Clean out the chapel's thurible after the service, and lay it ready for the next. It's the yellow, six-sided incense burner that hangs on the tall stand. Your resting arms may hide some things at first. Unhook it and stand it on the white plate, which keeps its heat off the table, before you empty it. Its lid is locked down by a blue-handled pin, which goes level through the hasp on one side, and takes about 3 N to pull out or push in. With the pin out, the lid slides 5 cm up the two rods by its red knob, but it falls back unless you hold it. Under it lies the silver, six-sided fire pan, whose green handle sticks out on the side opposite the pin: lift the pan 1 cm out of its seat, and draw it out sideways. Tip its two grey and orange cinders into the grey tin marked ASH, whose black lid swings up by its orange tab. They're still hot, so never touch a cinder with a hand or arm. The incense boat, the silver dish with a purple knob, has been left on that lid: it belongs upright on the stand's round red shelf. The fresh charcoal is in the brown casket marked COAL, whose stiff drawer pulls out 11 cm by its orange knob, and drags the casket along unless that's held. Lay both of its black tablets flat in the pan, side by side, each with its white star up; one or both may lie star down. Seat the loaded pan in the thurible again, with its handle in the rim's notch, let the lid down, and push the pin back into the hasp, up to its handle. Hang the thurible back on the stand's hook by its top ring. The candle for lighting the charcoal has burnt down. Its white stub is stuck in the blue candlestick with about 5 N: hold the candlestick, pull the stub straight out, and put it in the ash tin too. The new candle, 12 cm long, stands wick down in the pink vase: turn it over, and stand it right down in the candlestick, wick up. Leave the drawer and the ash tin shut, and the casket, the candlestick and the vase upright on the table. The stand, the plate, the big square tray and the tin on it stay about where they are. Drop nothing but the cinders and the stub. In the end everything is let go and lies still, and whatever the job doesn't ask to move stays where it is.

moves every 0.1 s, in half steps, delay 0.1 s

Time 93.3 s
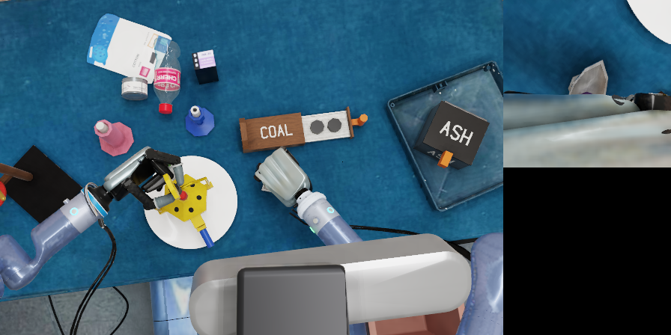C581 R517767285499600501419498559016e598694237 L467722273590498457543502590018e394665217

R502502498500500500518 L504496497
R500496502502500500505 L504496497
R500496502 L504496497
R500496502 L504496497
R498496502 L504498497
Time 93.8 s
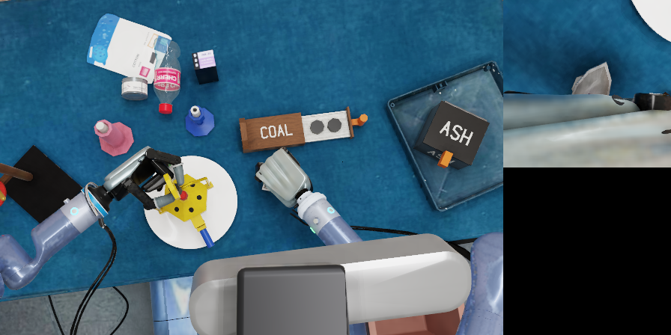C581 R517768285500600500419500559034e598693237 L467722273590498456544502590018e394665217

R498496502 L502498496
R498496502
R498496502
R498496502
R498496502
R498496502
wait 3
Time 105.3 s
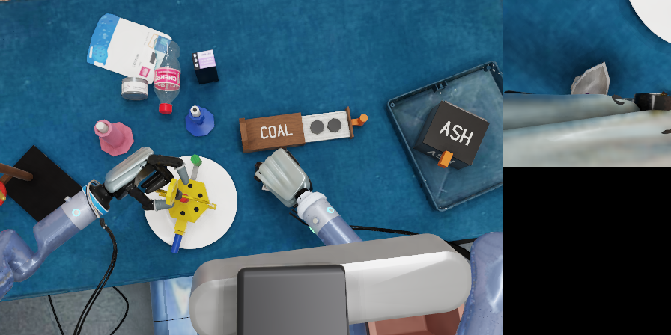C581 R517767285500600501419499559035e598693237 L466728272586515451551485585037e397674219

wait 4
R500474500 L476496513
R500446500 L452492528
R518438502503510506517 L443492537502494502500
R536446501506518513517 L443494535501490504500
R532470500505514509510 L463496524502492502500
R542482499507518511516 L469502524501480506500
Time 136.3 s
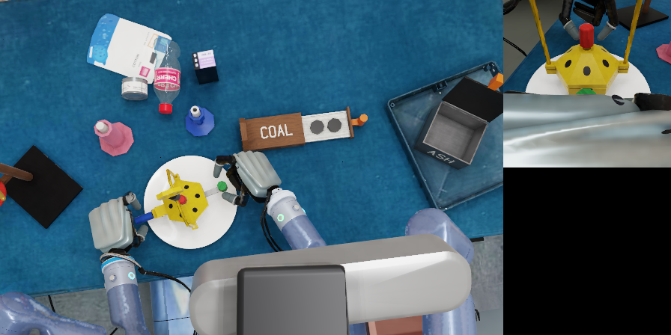C581 R486759280419550469464500593035e575690248 L442767263546587518464499593035e410695218

L508510501
R500498500500500500462 L506506501500500500462
R500500500500502500462 L502502500500500500462
R500500500500500500487 L502500500500500500488
R500500498498500500487 L500500500500500500491
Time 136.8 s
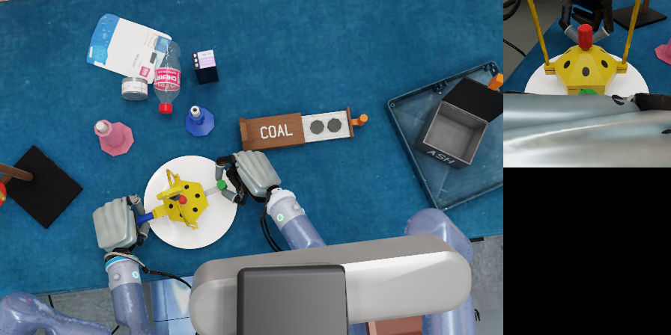C581 R486759280419550469464499593018e575690248 L444769263546587518464499593014e411697218

R500500498498500500487 L500500500500500498491
L500500500500500498491
hold
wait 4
L485500494
L471500488
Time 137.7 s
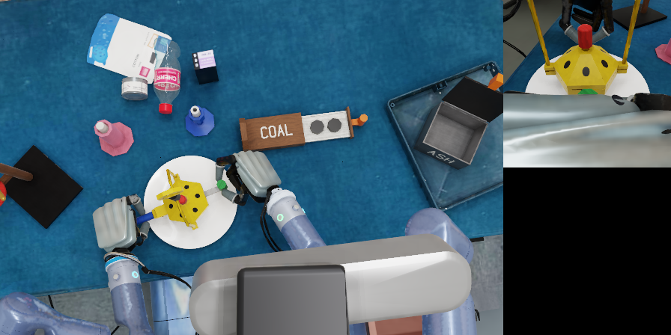C581 R486759280419550469464500593018e575690248 L443769263547586518464500593014e410696218

L448504483
R503500504 L434506482
R501500504 L450506484
L465512492
L470518496
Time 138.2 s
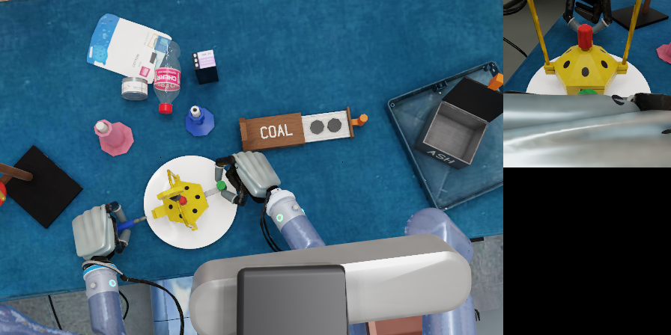C581 R486759280419550469464500593018e575690249 L432770259547586519464500593014e405693214

L472518495
L480514496
L484512496
L490508499
L494510499
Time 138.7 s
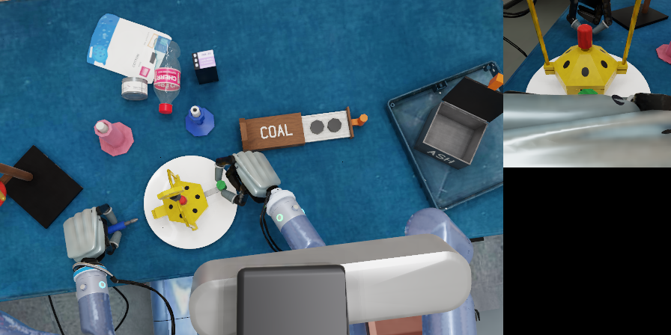C581 R486759280419550469464500593018e575690249 L427774258547586519464500593014e403692212

L498512500
L500514498
L502514498
L502512500
L502508500500500500521
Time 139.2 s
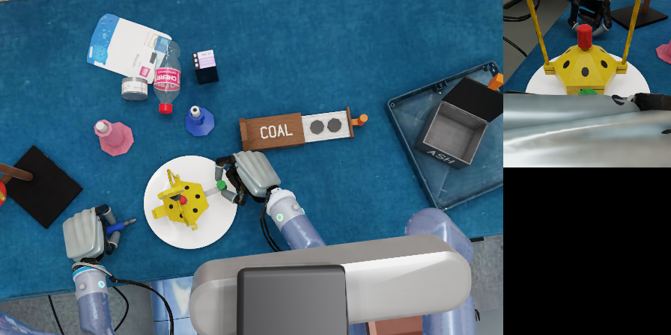C581 R486759280419550469464500593018e575690249 L426776258547587519464499593014e403693212

L502504498500500500521
L502502498500500500511
hold
hold
hold
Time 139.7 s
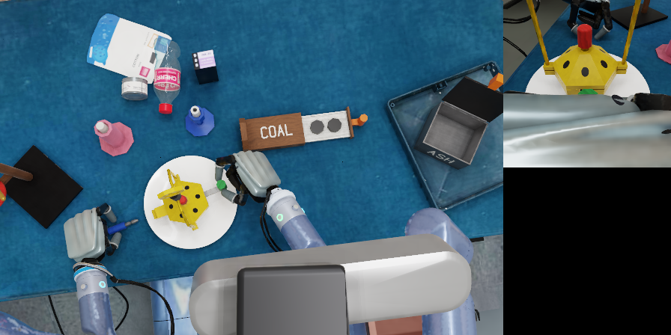C581 R486759280419550469464500593018e575690249 L426777258547587519464499593024e403693211

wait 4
L488476497
L479452491500500498500
L498444504502498484505
L525448513506498470505
L546458520506498465506
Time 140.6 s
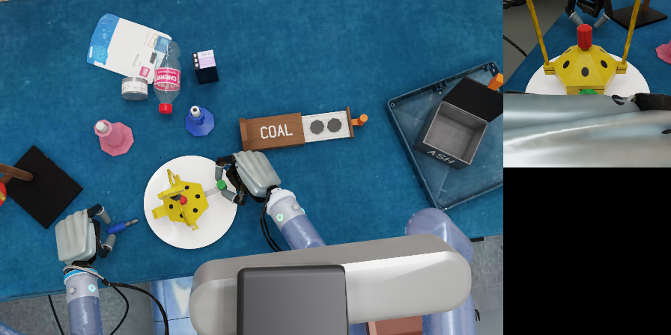C581 R486759280419550469464500593018e575690249 L426769257554582520463502593025e399688212

L552464521505498464506
L556468521505498462507
L554468523507498463506
L554468521506498465506
L552470519506498465505
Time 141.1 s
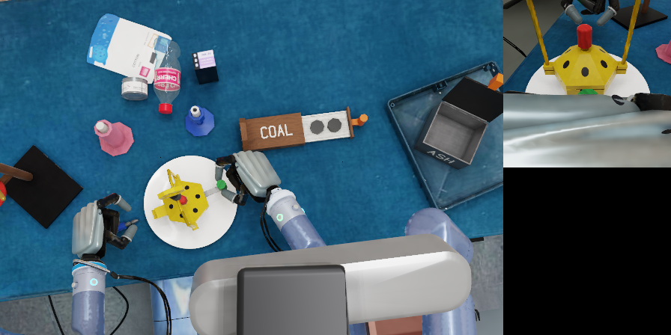C581 R486759280419550469464500593018e575690249 L439760262577559526462509592030e397684212

L531482512503500478500
L527486509502500482500
L529480512503498480500
L531482512504498480500
L525486509502498484500
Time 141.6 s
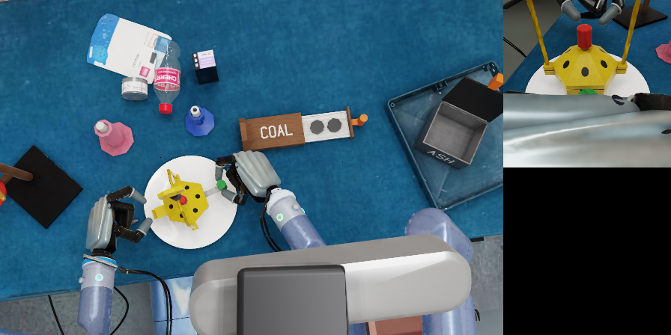C581 R486759280419550469464500593018e575690249 L447755265587540529463514592031e397684212

L521490507502500488500
L517490506502500488500
L515492506501500490500
L513492506501500492500
L513492506501500492500
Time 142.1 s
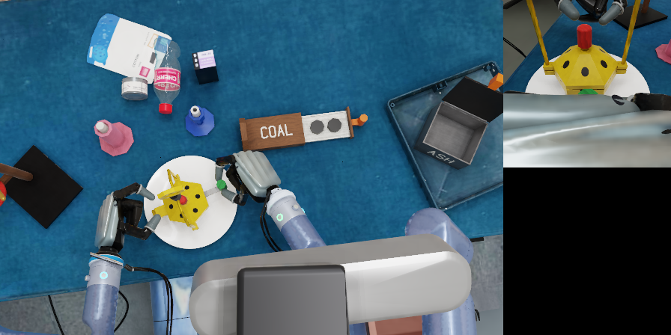C581 R486759280419550469464500593018e575690249 L452753267590531530464516592031e397685211

L513492506501500490500
L514494504501500492500e499506492
L508496503
L504498502
hold
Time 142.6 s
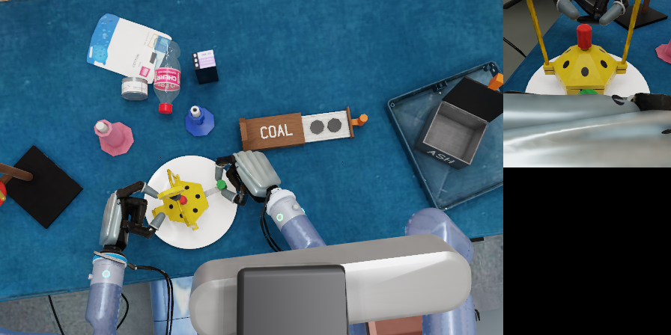C581 R486759280419550469464500593018e575690249 L454751268592526530465517592031e398686211

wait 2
L519502506
L533504510
L525500507
L519500508
L521502511500496500500
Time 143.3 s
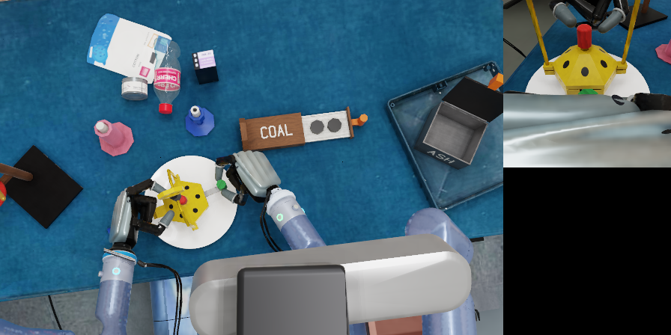C581 R486759280419550469464500593018e575690249 L458752269592526530465518592031e400688212

L525502509
L517502506
L511500505
L511500505
L513500506
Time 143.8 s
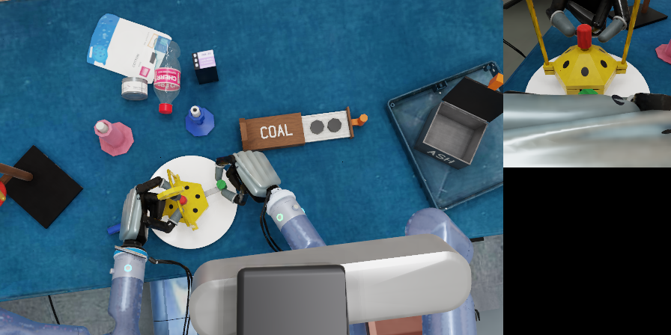C581 R486759280419550469464500593018e575690249 L463753270591526531464518591031e403692213

L511500505
L511500507
L507500505
L504500502500498502466
L500500502500498502466
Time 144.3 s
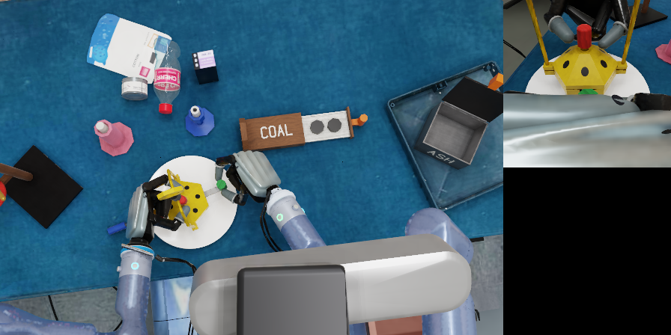C581 R486759280419550469464500593018e575690249 L466753271591526531463518591024e405694214

L500498502500500500488
L500498502500500498488
L500498502500500498488
hold
hold
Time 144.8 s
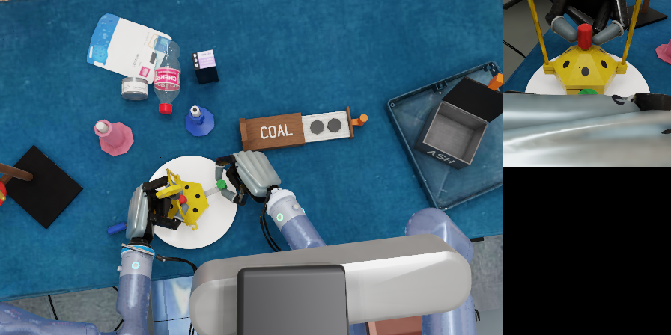C581 R486759280419550469464500593018e575690249 L466753271591526532463518591018e406694215

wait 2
L500474500
L500452500
L500446502
L500452502
L500472500
L500490500
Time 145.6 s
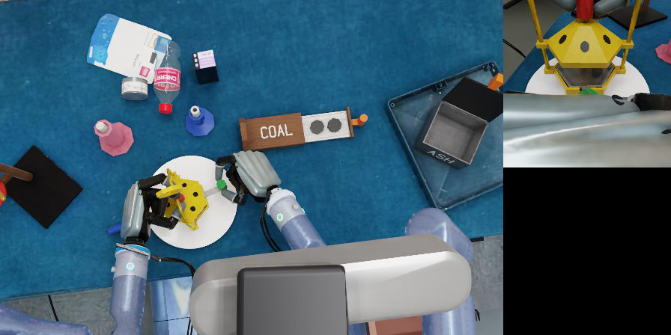C581 R486759280419550469464500593018e575690249 L466744272591527532463518591018e403689216

hold
hold
R500486500
R500472498
R517472508
R536482517
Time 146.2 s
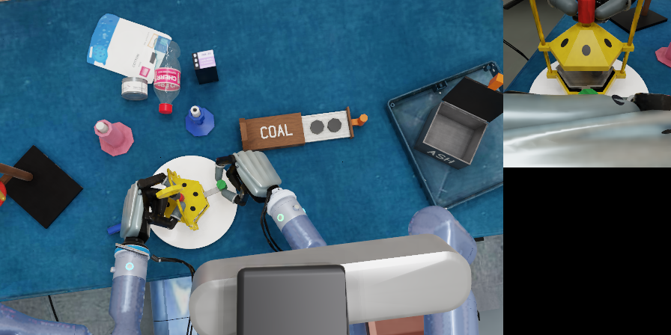C581 R487756280419550468464500593018e576688249 L466743272591526532463518591018e403688216

R555494525
R556498521
R538500515
R529500510
R529500510
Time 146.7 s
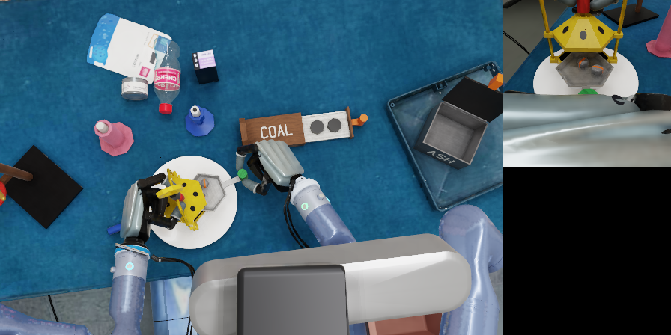C581 R497754285419550469465500594018e585683249 L466742272591526532463518591018e403688216

R533500512
R527500509
R517500506
R513500506
R513500506
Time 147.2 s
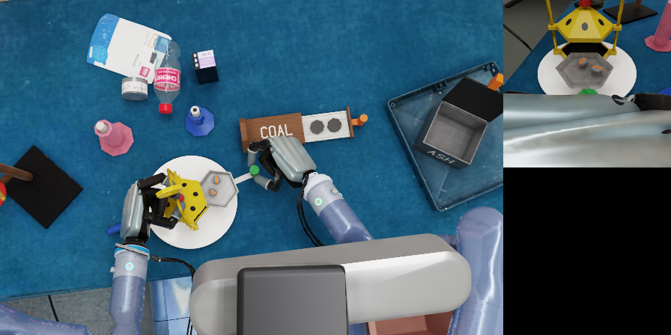C581 R503754287419550469464500593018e590680247 L466742272591526532463518591018e403688216

R517500508
R515500508
R515500506
R512500503
R508500503
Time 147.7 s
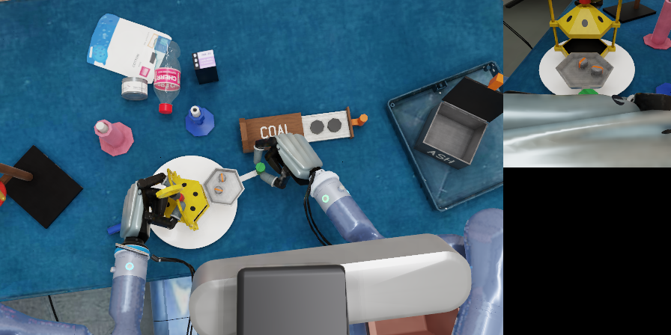C581 R507754288419550469464500593018e592679247 L466742272591526532463518591018e403688216

hold
hold
hold
R530498506502504498490 L500518500
R556494507502506496490 L500534500
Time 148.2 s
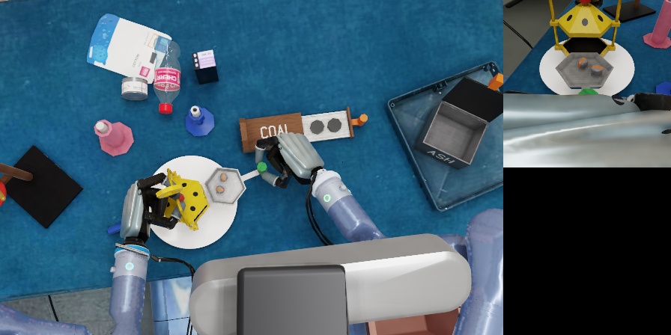C581 R507754288419550469464500593018e593679247 L466742272591526532463518591018e403688216

R571492509501508494490 L502544496
R569490509501506494490 L502542496
R548492506 L502530496
R548494504500504498490 L502522496
R558492503501506496490 L500520498
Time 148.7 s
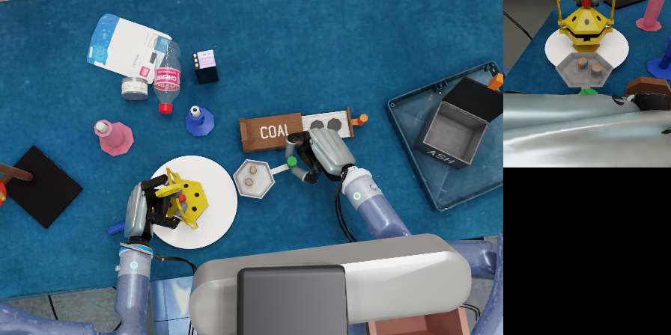C581 R523752291420554474469500595018e602673242 L466751272591526532463518591018e405693215

R550496504501506496490 L500514498
R548492504501506496490 L502506498
R558490503501506496490 L500504498
R550494506501506496490 L500504498
R548496504501504496490 L500504498500500500527
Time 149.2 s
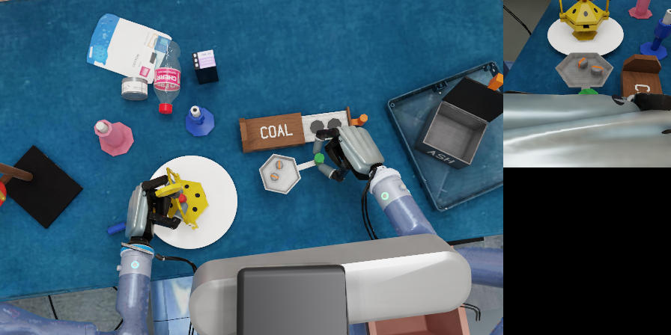C581 R536750292420556479474500597018e608668238 L466753272591526532463518591018e405693215

R558492503500504498490 L500502498500500500527
R552494507501506496490 L500502498500500500516
R550494506501506494490 L500504498500500500506
R558492505501506496490 L500504498
R550494504 L501504496
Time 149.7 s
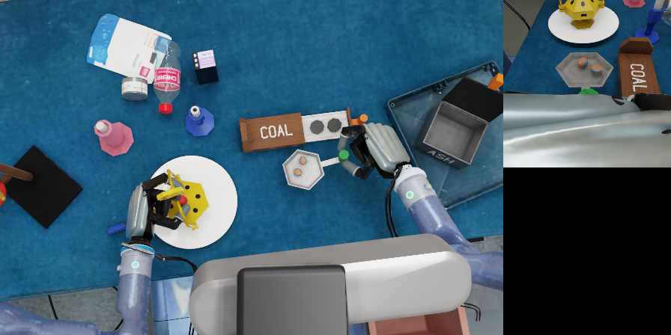C581 R551748294421559483479501598018e613663233 L466753272591526532463517591033e405694215

R550496504501504496490
R560492506501506496490
R551494508503506494490
R550494506501504494490
R560492506501504496490
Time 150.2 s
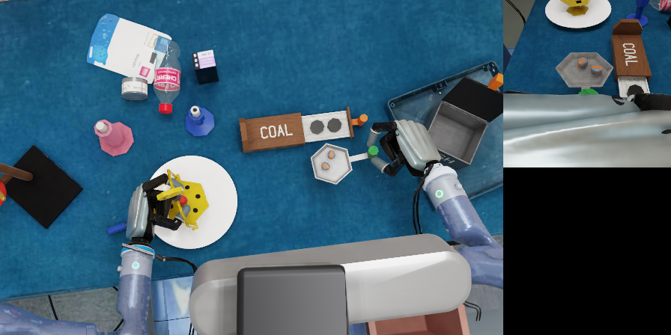C581 R563746296422562487484501599018e617659228 L466753272591526532463518591033e406694215

R554494507502506496490
R548494504501504496490
R558490507501506496490
R551492508503506494490
R548494506501504496490
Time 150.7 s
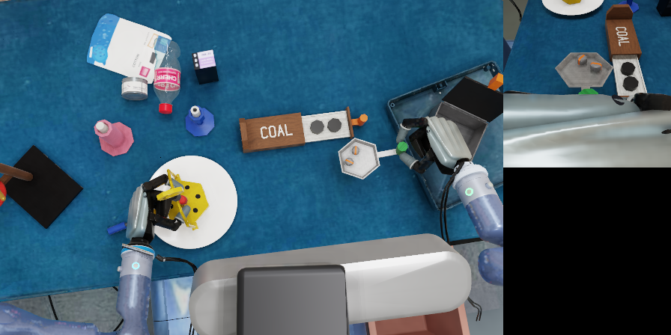C581 R579744297424564492489500599018e620654223 L466753272591526532463518591033e406694214

R560492508501504496490
R552494507503504494490
R546494504501504494490
R560492508501506496490
R554492507501506496490
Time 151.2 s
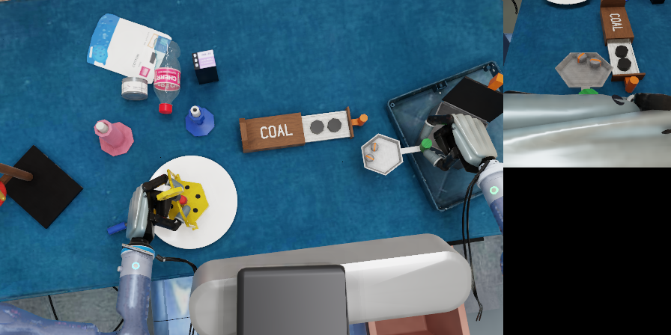C581 R589743298425566494493500600018e621652221 L466753271591526532463518591033e406694214

R550496502501504494490
R558492505501506494490
R552494505501506494490
R548496506501504496490
R560494508501504496490
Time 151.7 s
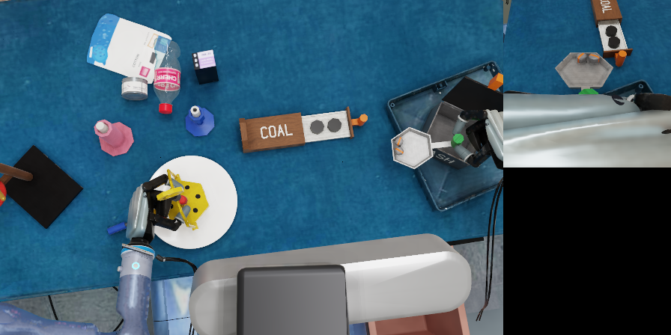C581 R604741300428569499499499600018e621651218 L466753271591526532463518591033e406694214

R550496504501504496490
R548496502501504496490
R560492508501506496490
R550496504501504494490
R544498504501504494490
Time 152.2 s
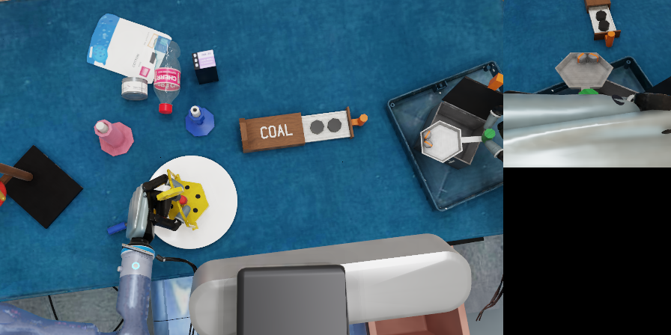C581 R620738303430572504504499600018e622651218 L466753271591526532463518591033e406694214

R556494507501506496490
R548494504501504496490
R538498503501502496490
R538498505500504498490
R540496505
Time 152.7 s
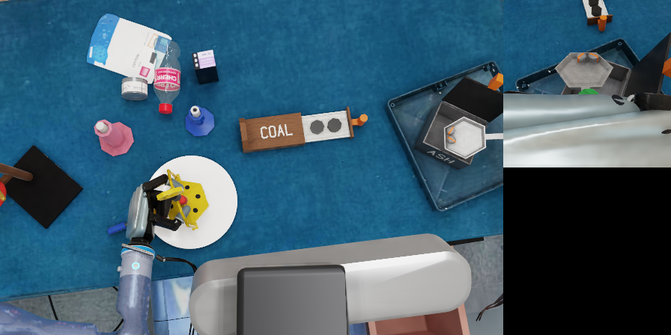C581 R632737304433574507508498600018e622653218 L466753271591526532463518591033e406694214

R530498504500502498490
R514500502
R510498503
R512498503502502498490
R514498504
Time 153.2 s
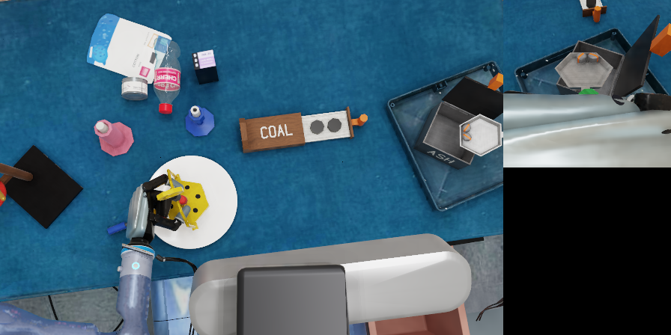C581 R638736304434574508510498599018e622655219 L466753271591526532463518591033e406694214

R510498503
R512498502
R510500501
R512500502500502498490
R506500501
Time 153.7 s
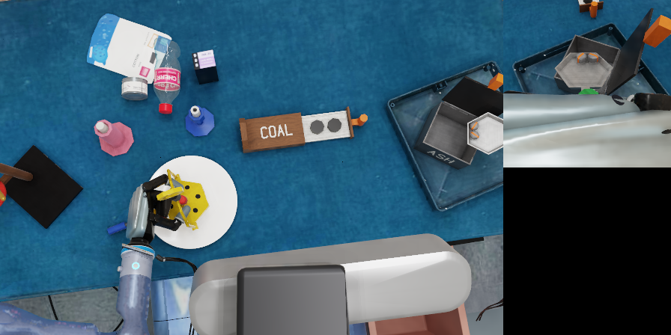C581 R642736305435575510511497599018e622656219 L466753271591526532463518591033e406694214

hold
hold
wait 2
R483492504498500486490 L483496494
R471484504496500469490 L463494489
R460470513498502468490 L450494484
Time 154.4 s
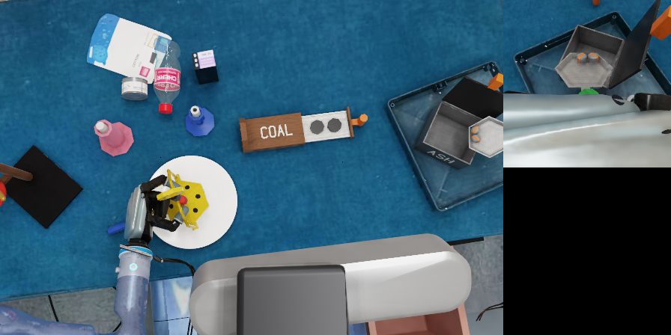C581 R641736304444582508510498599019e621652219 L464753271591525532463518591033e404693214

R462470511500504470490 L448494481
R461474509500504472490 L458494485
R463474509498504469490 L465496488
R463476509498504468490 L483496492
R463478509500504470490 L494500497
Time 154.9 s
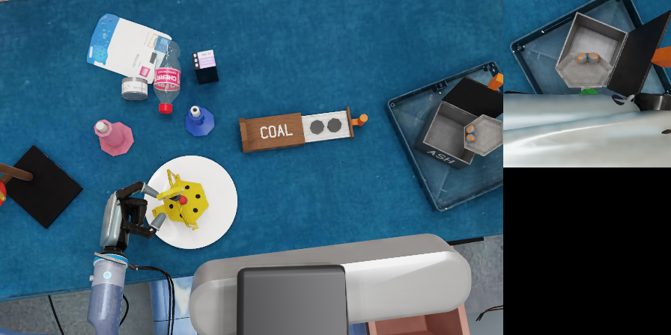C581 R632730306475597504509498600019e615639221 L453751267591526532463517591033e398687210

R461484509500502468490
R459488509498502466490
R453494508496502465490
R453498508498502466490
R453500506498502466490
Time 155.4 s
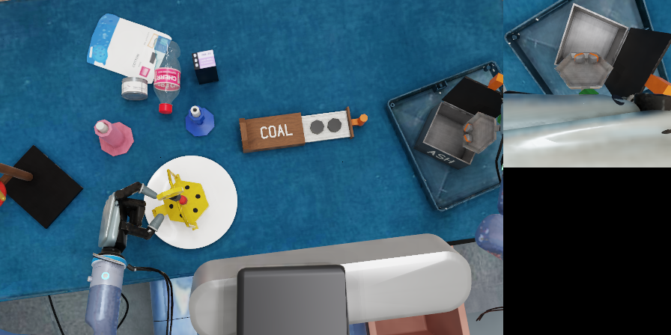C581 R621727307508600501509498600019e604637233 L453751267591526532463518591033e397686210

R453502504497500463490
R453500506497500463490
R453502506497500463490
R453504508499500464490
R453506508499500464490
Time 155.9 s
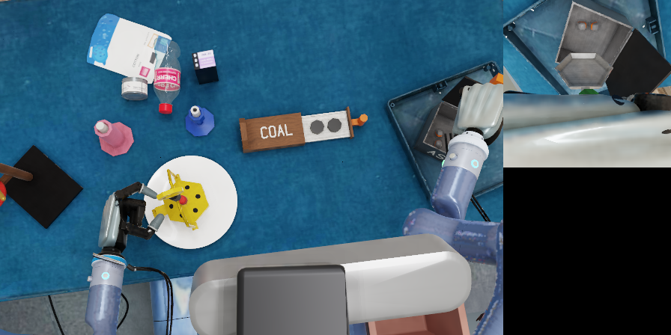C581 R610728308541591498508499600019e588646247 L453751267591526532463518591033e397686210

R455512506497500461490
R455516504497500461490
R455522504497500463490
R459520505499500464490
R475512503499498480490
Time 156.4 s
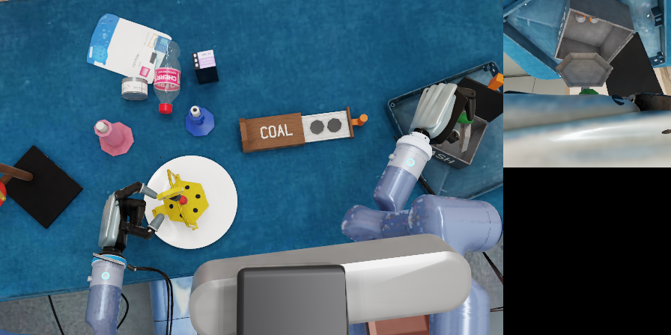C581 R600731310567574495508499600019e570661255 L453751267591526532463518591033e397686210

R478510501498498482490
R479508503499500476490
R471516504499498480490
R484506502500500486490
R486504502500500488490
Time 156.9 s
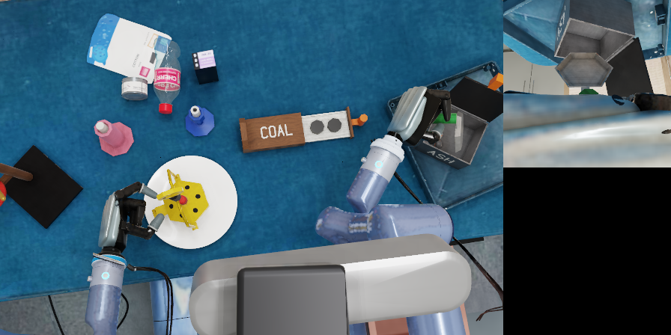C581 R594735310581559494508500600019e559673254 L453751267591526532463518591034e397686210

R486502502500500488490
R486506502500498488490
R485504504500498488490
R486506502500498488490
R486506502499500490490
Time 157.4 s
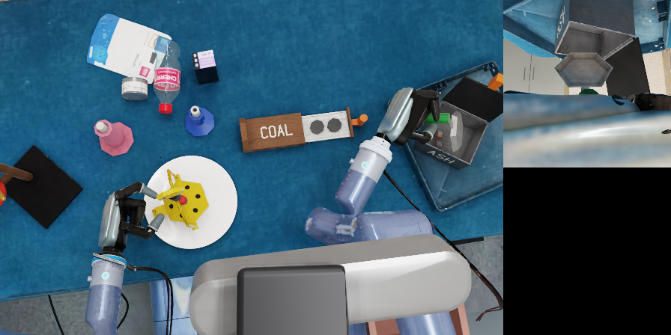C581 R591737310587550493508500600019e555679252 L453751267591526532463518591034e397686210

R492504503499500494490
R496500501
R498496502
R498496502
R498498502
hold
R498496502
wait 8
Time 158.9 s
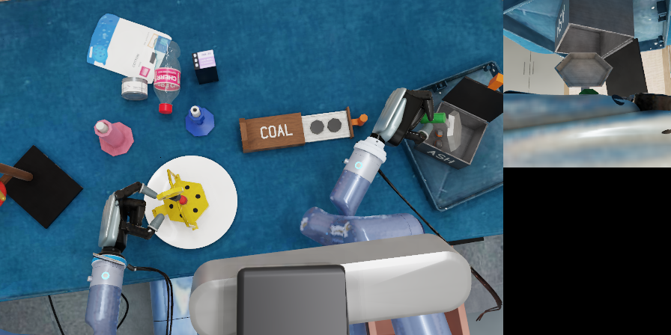C581 R589737311589546493508500600019e554681251 L453751267591526532463518591034e397686210

R516490498502500514490
R531480498504500531490
R540470499506500535490
R539474497504500535490
R541476495501502536490
R539476497503500537490
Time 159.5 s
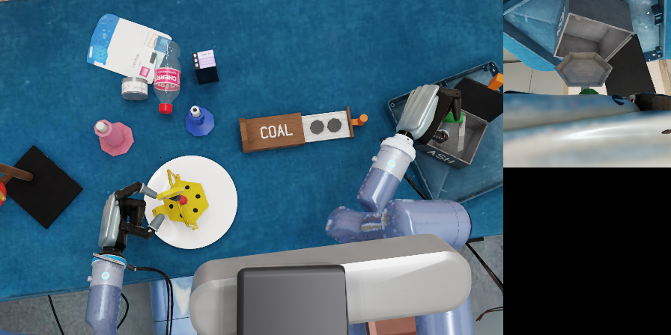C581 R597732310573568495508499600019e565665254 L453751267591526532463518591034e397686210

R541478495503500537490
R541482495503500537490
R541484495503500537490
R541486495503500537490
R543490495503500537490
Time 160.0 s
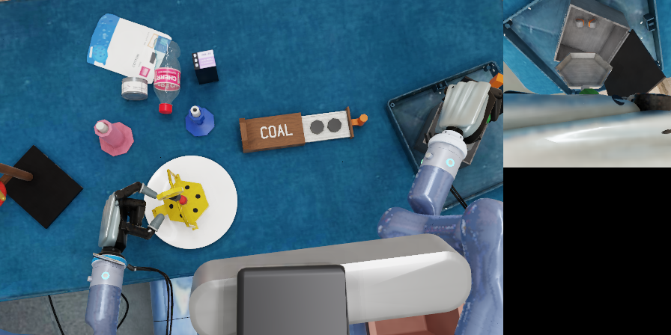C581 R607727309546589498508498600019e584647249 L453751267591526532463518591034e397686210

R545494496503500537490
R545496494501500536490
R547496492501500536490
R541498491501498536490e563472435
R537498493502498534490
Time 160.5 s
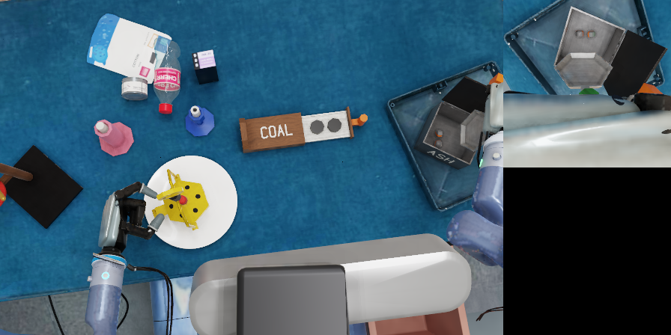C581 R617725308516599501509497600019e599636237 L453751267591526532463518591034e397686210

R519502492502496534490
R503506488499494536490
R470512484498492532490
R446516481496490528490
R451514488497490520490
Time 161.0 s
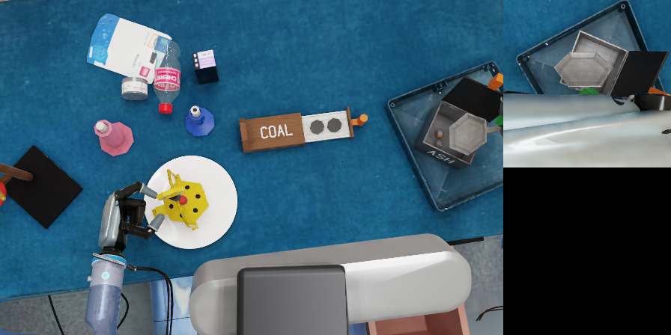C581 R618726305481598502506499600019e610633224 L453751267591526532463518591034e397686210

R457516489498492516490
R445520487498492518490
R430526483495488522490
R459516491496492514490
R463522489498494512490
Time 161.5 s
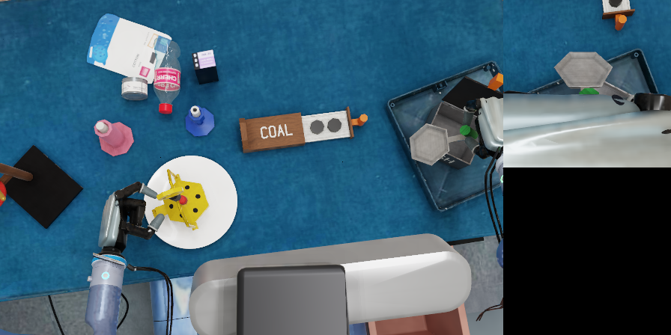C581 R604730302465594498498502600019e612635223 L453751267591526532463518591034e397686210

R449530488498494518490
R434538482496490520490
R461522489498494512490
R463522489498494512490
R451530488498494516490
